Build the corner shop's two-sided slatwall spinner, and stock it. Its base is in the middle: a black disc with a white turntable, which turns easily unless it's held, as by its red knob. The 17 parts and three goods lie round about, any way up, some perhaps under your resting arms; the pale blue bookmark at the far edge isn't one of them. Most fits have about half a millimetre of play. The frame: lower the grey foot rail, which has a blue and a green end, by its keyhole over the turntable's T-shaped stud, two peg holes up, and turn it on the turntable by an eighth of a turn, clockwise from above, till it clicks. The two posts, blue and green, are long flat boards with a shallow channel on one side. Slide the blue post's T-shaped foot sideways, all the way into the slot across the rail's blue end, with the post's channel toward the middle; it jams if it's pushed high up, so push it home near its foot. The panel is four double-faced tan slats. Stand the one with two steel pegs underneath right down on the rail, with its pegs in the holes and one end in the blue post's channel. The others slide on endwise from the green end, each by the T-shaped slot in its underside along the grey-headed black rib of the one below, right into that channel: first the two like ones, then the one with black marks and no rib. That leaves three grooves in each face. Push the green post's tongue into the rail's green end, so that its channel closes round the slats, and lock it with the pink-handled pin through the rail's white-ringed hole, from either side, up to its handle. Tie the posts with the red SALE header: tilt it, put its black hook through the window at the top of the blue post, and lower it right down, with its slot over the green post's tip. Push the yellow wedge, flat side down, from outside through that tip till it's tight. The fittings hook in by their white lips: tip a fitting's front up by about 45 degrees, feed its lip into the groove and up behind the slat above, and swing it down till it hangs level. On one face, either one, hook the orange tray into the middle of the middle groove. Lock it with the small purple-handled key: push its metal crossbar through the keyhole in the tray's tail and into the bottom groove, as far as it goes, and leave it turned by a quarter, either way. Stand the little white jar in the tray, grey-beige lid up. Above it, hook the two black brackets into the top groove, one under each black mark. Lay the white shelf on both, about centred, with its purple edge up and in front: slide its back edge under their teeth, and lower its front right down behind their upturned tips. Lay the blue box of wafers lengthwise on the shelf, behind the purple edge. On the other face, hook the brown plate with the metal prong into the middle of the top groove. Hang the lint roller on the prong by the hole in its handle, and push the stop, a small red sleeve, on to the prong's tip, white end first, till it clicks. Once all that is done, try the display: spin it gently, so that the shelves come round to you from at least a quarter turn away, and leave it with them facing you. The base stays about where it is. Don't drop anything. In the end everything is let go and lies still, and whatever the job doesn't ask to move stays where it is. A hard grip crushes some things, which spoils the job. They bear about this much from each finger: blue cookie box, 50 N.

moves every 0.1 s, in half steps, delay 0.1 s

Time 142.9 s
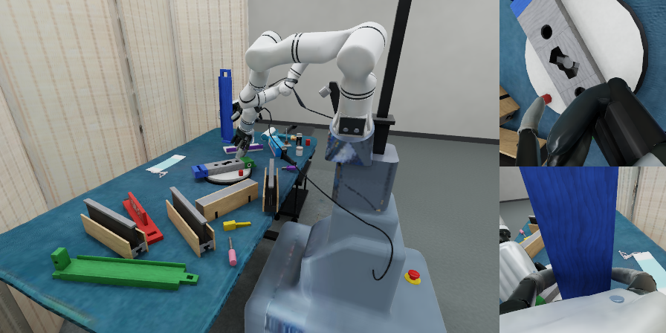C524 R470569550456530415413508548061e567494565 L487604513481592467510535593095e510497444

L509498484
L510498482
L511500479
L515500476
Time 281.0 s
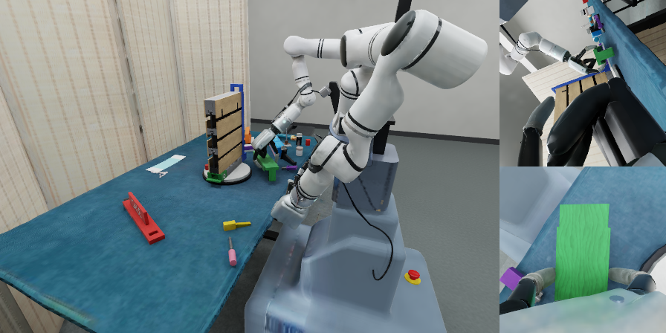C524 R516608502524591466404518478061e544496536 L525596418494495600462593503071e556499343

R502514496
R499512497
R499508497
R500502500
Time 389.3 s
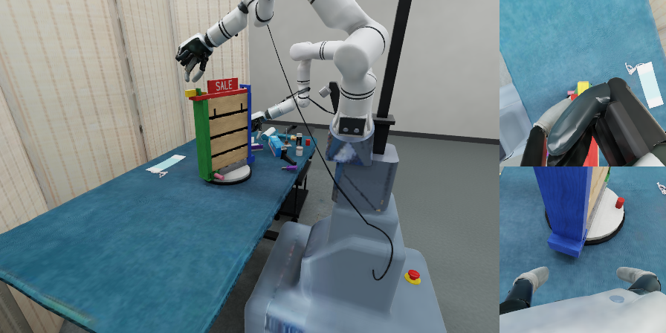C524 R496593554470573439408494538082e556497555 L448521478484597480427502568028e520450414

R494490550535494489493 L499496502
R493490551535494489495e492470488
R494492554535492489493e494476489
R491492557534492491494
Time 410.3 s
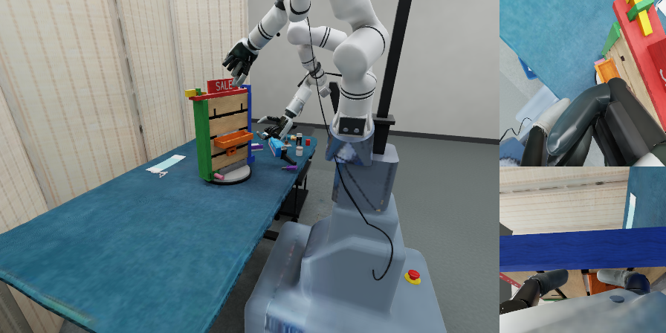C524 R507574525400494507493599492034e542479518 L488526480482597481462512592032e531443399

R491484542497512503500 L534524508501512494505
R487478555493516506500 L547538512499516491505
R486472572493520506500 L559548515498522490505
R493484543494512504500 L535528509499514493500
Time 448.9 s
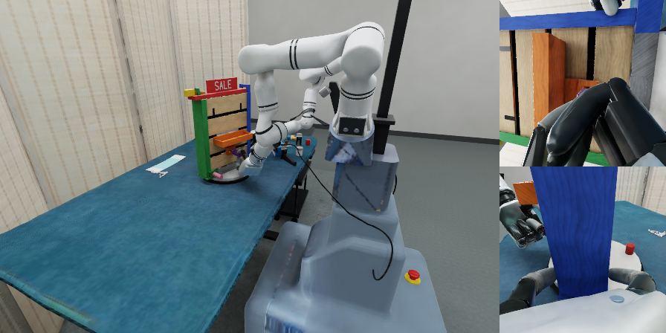C524 R492600531449525417415505553061e571525561 L486594494446475580485597520011e505504435

R503500488 L487498510
R504500486 L488498508
R504500486 L488498508
R504500486 L490498509
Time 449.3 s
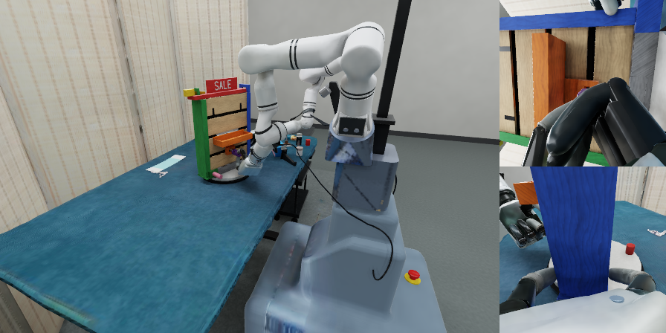C524 R492600531449525418416505553061e571525561 L486594494446475580484597520011e505504435

R504500486 L490498509
R504500486 L488498508
R504500486 L488498508
R504500486 L490498509
R504500486 L490498509
R504500486 L491498507
R504500486 L491498507
R504500486 L491500505504500502494
R504500486 L495500502505502504494
R504500485 L498502499504502506494
R504500485 L501502498502502505494
R504500485 L497502501
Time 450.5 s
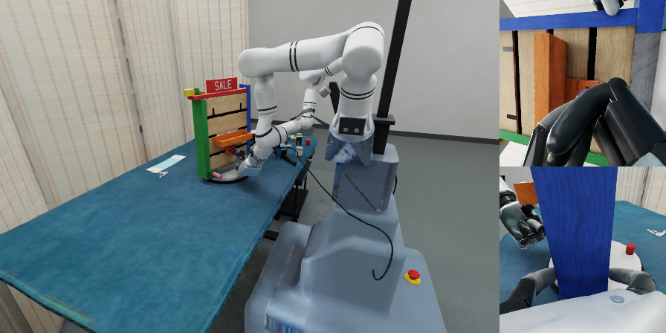C524 R492600531449525418416505553061e571525561 L486594495447472580483596523011e505506434

R504500486 L493502506
R504500486 L491502507
R504500486 L489502510
R504500485 L486502513
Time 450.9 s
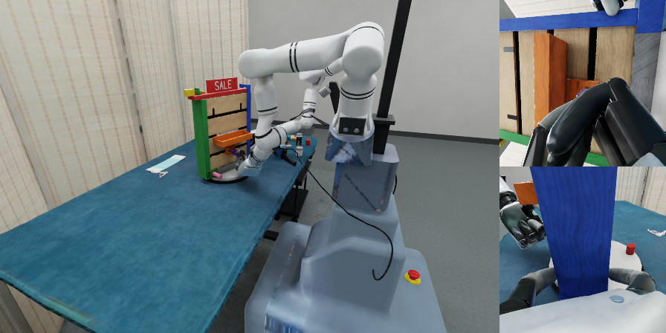C524 R492600531449525418416505553061e571525561 L486594495448471580482596523011e505506434

R504500485 L482502516
R503500484 L483502514
R503500484 L485502515
R503500484 L485502515
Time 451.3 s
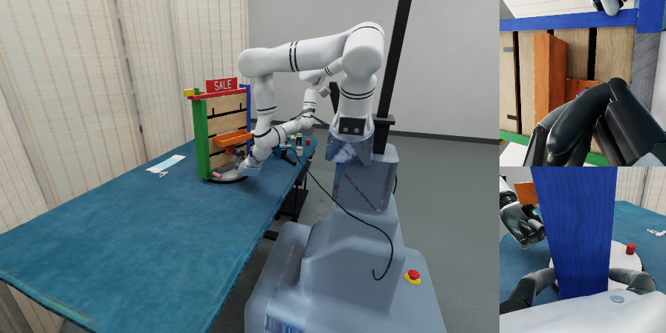C524 R492600531449525418416505554061e571525561 L486594495448472581483596523011e505506434

R503500484 L485502515
R503500484 L485502515
R503500484 L485502515
R503500484 L485502515
R503500484 L485502515
R503500484 L485502515
R503500484 L485502515
R503500484 L485502515
R503500484 L485502515
R503500484 L485502515
R503500484 L488502512502496501494
R503500484 L492500509500496500494
R503500484 L494500508498494499494
R503500484 L498500506499494497494
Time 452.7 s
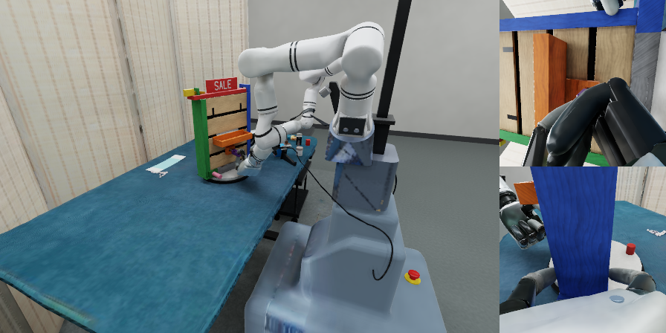C524 R492600531449525418416505554061e571525561 L486594495447472580482596522011e505505435

R503500484 L501498503499494497494
R503500484 L504498502499494497494
R503500484 L500498504
R504500485 L495498507
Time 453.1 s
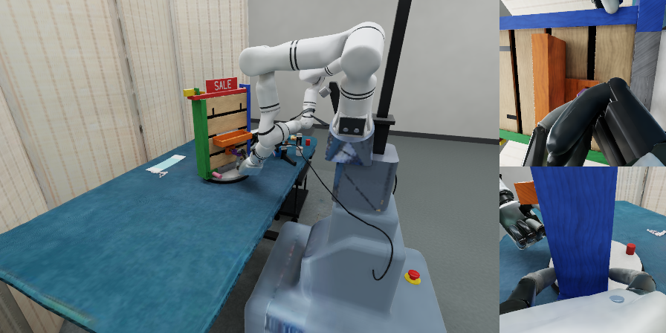C524 R492600531449525418416505554061e571525561 L486594495444474578483596520011e505504436

R504500485 L492498509
R503500484 L490498513
R503500484 L487500514
R503500484 L486500518
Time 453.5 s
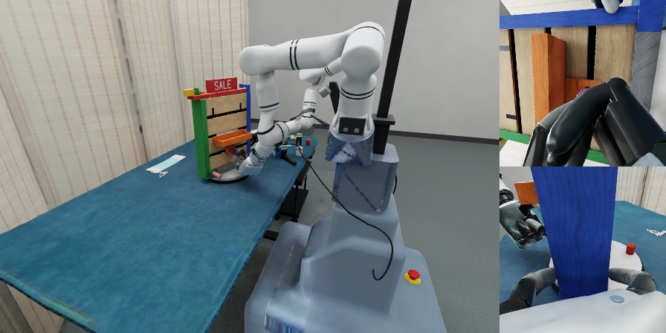C524 R492600531449525418416505554061e571525561 L486594495443474578484597520011e505504436

R503500484 L486500518
R503500484 L487500516
R503500482 L487500516
R503500482 L487498516
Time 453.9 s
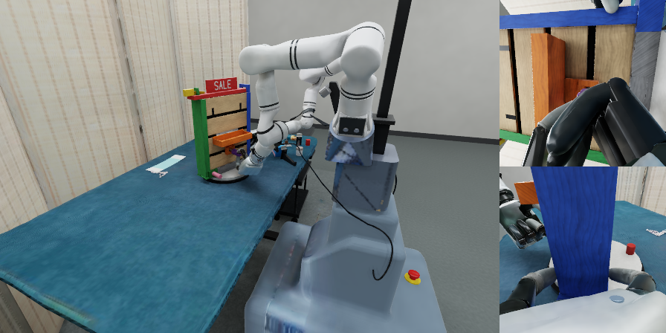C524 R492600531449525418416505554061e571525561 L486594495443475579484597520011e505504436

R503500482 L487498516
R503500482 L487500516
R503500482 L487500516
R503500482 L487498516
R503500482 L487500516
R503500482 L487500516
R503500482 L487498516
R503500482 L487498516
R503500482 L487500514
R503500482 L488500512501502503494
R503500482 L489500510501506503494
R503500482 L491500507501508503494
R503500482498494499500 L491500505502508501494
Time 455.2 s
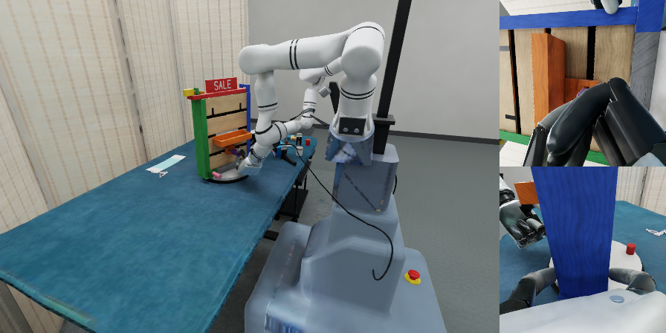C524 R492600531449525418416505554061e571525561 L486594495445474580484597520011e505504436

R503500482498494499500 L495500502500508500494
R503500482 L496498500499508502494
R504500480 L497498497499506502494
R504500480 L498500495499506502494
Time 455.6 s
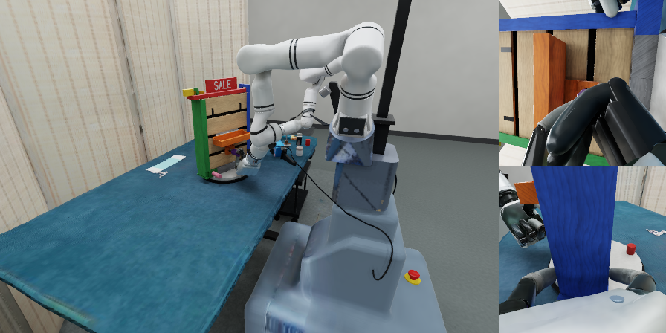C524 R492600532449525418416505554061e571525561 L485594495450474583486597521011e504503433

R503500482 L496500500
R503500482 L492500503
R503500482 L491498507
R503500482 L487498510
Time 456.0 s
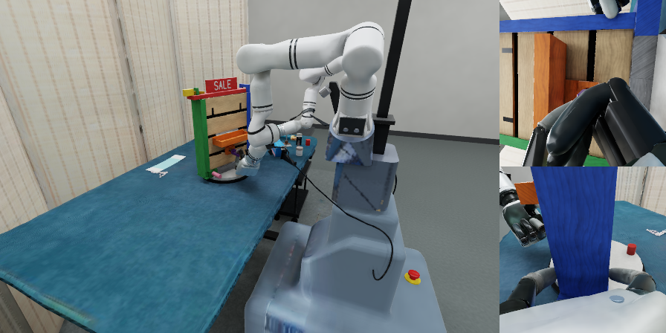C524 R492600531449525418416505554061e571525561 L485594495452474584486597522011e503503432

R503500482 L484500511
R503500482 L483500514
R503500482 L483500514
R503500482 L484500513
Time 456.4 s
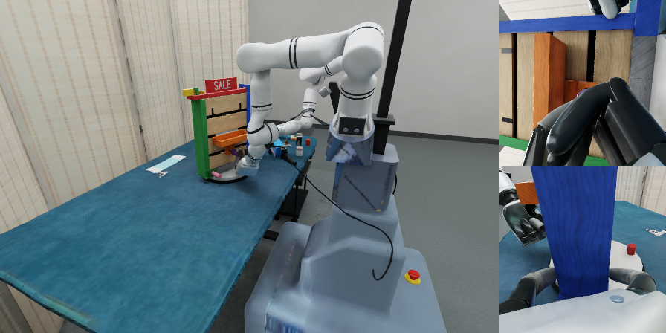C524 R492600532449525418416505554061e571525561 L485594495452475584486597521011e503503432

R504500480 L484500513
R504500480 L484500513
R503500482 L484500513
R503500482 L484500513
R504500480 L484500513
R504500480 L484500513
R503500482 L484500513
R503500482 L484500513
R504500480 L484498513
R504500480 L484498513
R503500482 L484500513
R503500482 L486498512
R504500480 L492498509498496499494
R504500480 L494498508499494497494
R504500480 L498498506497494497494
R504500480 L501498503497494497494
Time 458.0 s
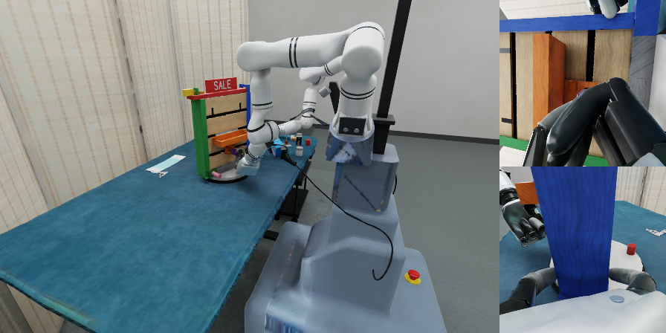C524 R492600532449525418416505554061e571524561 L485594495451477584487597519011e504502433

R504500480 L504496502497494497494
R504500480 L500498504
R503500482 L497498507
R503500482 L493498510
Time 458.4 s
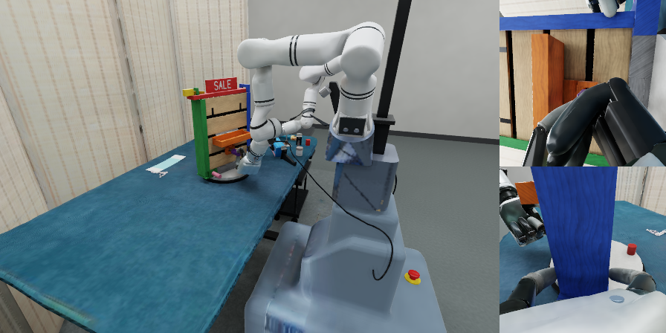C524 R492600532449525418416505554061e571524561 L486594496447479582488598517011e504500435

R503500482 L490498513
R503500482 L487498514
R504500480 L486498518
R504500480 L486498518
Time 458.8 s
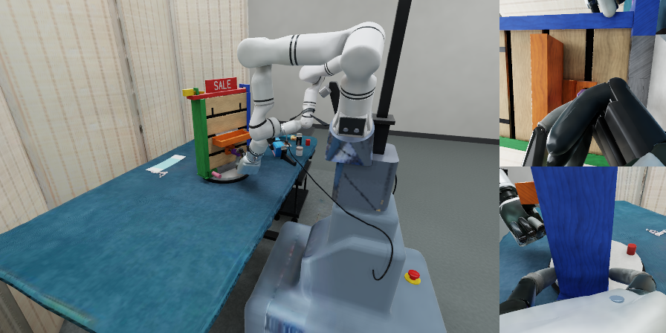C524 R492600532449525418416505554061e571524561 L485594496448480583489598517011e504500435

R504500480 L486498518
R504500480 L486498518
R504500480 L486498518
R504500480 L486498518
R504500480 L486498518
R504500480 L486498518
R504500480 L486498518
R504500480 L486498518
R504500480 L486498518
R504500480 L486498518
R504500480 L486498518
R504500480 L486498518
R504500480 L489498515505498504494
R504500480 L493500512508496508494
R504500480 L495502511509494508494
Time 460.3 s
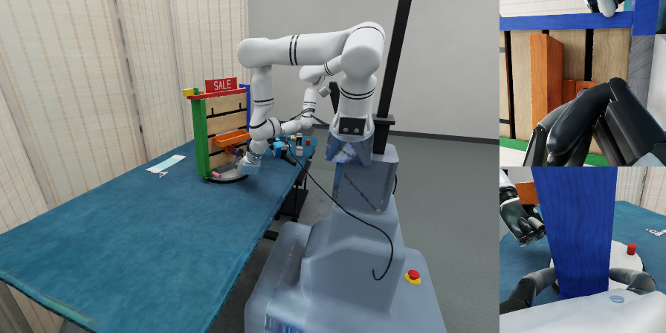C524 R492600532449525418416505554061e571524561 L485594496448479582488598517011e504500435

R504500480 L499504508508494506494
R504500480 L502506505507494505494
R504500480 L505508504506494507494
R504500480 L501506507503496503494
